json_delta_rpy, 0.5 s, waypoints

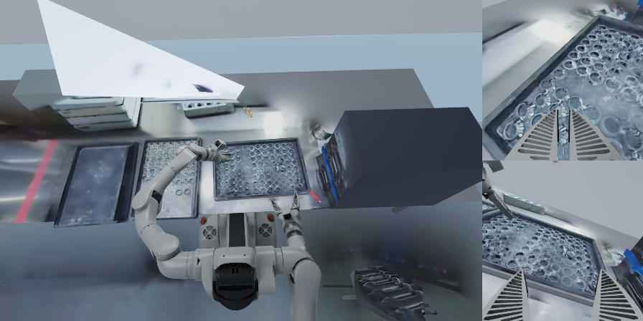R 350 -256 160, 91 1 -42, 15 -94 31, 119. L 648 20 92, 37 -52 -77, -81 -59 1, 17. Camera -119 -18 1401, 49 -2 -87, -5 -100 0

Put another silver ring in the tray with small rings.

{"left": {"position": {"x": 41.0, "y": -58.0, "z": 2.3}, "rotation": {"roll": -0.8, "pitch": -1.4, "yaw": -6.8}, "grip": 0.16}}
